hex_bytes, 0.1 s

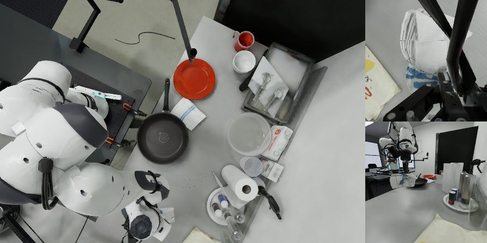R -130 876 -431, 0 94 -34, -16 33 93, 14. Camera 1080, 0 100 4, 100 0 0

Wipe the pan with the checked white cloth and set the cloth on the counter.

7FD8B77A680581785EFEC
